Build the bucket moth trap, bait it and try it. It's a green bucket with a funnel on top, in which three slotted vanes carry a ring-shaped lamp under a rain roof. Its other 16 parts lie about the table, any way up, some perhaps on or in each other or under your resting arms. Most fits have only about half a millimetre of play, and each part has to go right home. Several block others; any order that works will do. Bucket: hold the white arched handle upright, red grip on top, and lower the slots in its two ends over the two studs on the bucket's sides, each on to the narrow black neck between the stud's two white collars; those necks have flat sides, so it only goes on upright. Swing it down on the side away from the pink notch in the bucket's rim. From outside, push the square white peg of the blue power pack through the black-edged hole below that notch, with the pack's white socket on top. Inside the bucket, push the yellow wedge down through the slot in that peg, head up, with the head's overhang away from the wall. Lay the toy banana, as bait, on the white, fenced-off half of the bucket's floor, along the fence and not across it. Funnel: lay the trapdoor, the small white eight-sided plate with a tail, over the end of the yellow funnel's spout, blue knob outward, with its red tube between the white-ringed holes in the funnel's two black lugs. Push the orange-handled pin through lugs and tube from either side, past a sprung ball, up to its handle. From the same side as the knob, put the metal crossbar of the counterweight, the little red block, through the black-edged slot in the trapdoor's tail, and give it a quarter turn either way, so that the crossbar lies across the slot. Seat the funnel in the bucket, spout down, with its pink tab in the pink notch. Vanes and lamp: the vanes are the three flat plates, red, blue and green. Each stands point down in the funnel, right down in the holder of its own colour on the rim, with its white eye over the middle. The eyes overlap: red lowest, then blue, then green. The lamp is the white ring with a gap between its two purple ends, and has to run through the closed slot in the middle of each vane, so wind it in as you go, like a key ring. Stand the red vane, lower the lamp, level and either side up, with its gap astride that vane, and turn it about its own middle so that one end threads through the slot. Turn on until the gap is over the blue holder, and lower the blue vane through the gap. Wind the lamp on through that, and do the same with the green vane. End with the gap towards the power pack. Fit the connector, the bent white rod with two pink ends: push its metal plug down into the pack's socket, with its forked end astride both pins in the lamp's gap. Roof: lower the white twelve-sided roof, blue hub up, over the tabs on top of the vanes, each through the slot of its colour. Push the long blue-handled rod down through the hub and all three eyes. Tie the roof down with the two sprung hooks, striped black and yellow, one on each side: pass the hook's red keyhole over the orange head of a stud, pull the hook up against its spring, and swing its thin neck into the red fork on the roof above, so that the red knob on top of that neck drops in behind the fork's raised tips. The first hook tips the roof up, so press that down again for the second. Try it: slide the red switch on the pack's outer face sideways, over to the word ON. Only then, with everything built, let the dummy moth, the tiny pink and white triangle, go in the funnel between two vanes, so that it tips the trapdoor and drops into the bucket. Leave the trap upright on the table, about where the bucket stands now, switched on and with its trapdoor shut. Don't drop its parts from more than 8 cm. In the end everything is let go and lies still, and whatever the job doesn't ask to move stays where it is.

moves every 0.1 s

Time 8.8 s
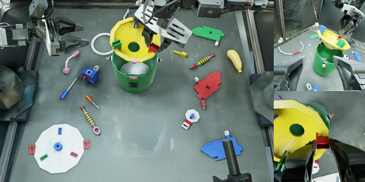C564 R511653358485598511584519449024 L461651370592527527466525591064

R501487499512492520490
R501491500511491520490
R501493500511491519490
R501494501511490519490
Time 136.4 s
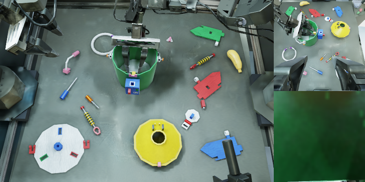C564 R495681352491573432599502489024 L450631345564577498503500600057

hold
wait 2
R501493507
R502486514
R501481521
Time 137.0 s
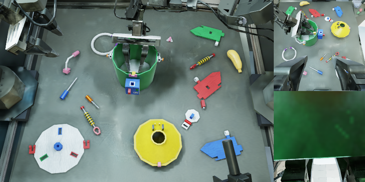C564 R496679353492573432599501489024 L450631345564577498503500600057

R501478523
R501479523
R501480523500499500500
R499487515
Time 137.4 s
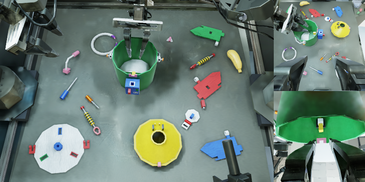C564 R497669361491573432599502489024 L450631345564577498503500600057

R499499508
R499505502
R498505500
R499506500
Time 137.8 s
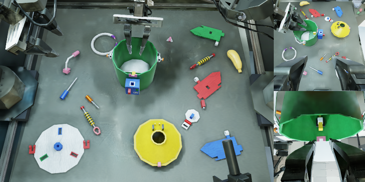C564 R497669363491573432599502489024 L450631345564577498503500600057

R499506500
R498504500
R499503500
hold
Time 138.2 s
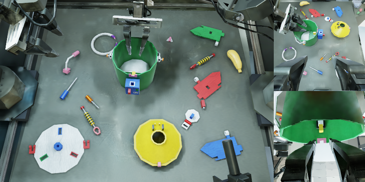C564 R497670363492573432599502489024 L450631345564577498503500600057

hold
hold
hold
R499501495507500499482
R499502491515500499482
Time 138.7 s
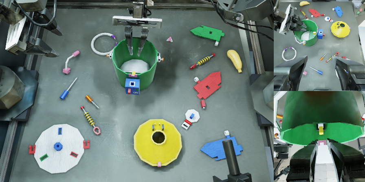C564 R497671363492576435599500489010 L450631345564577498503500600057

R499500483520499499492
R499496480521498499500
R500497482522499499500
R501498484522499499500
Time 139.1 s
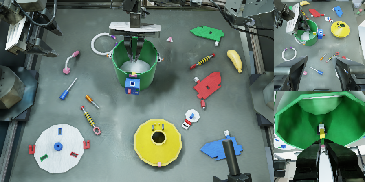C564 R496672358495590456599500490004 L450631345564577498503500600057

R501499485522499499500
R501498485522499499500
R502500487521499499500
R502500488518498499500
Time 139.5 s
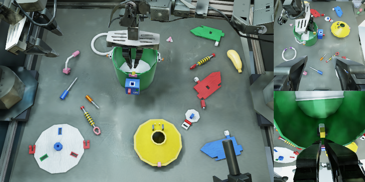C564 R495673353498598479600500490004 L450631345564577498503500600057

R502501492515499499500
R502502496510499499500
R502504498506499500500
R503504500503500500500
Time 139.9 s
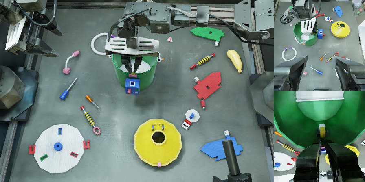C564 R495675351499599489600500491004 L450631345564577498503500600057

R502506500503500500500
R502503500
R502500498
R502499499
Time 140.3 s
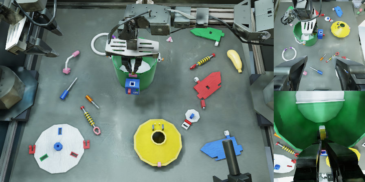C564 R495676351499600491600500491004 L450631345564577498503500600057

R502499498
R502499498
R503500498
R502498498
R501498500
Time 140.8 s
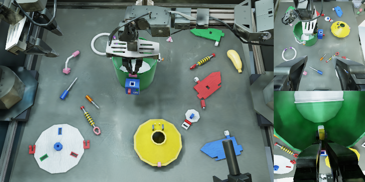C564 R496676350500600491600499492004 L450631345564577498503500600057

R501498501
R500498501
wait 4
R499501500
R499503500
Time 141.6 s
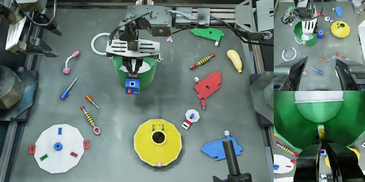C564 R496676351499600491600500492004 L450631345564577498503500600057

R500504500
R501507500
R500506500
R501506500
